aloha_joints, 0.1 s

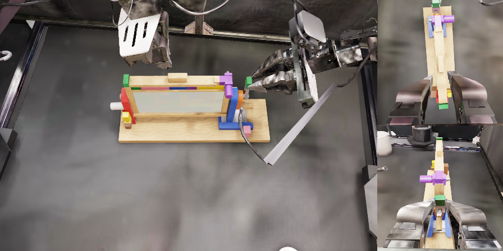R joints -51 -6 46 83 46 -119, 188 -124 163, -8 86 -50, 99 11 2, 15. L joints 25 8 -6 -7 70 20, 172 39 240, -1 -31 -95, -100 -5 2, 20. Camera -168 -42 699, 42 5 -90, 11 -99 -1
[0.433, 0.133, -0.097, -0.126, 1.219, 0.352, 0.28, -0.891, -0.097, 0.800, 1.451, 0.806, -2.076, 0.21]

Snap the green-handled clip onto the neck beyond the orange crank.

[0.433, 0.133, -0.097, -0.126, 1.219, 0.352, 0.29, -0.886, -0.085, 0.805, 1.466, 0.802, -2.096, 0.00]
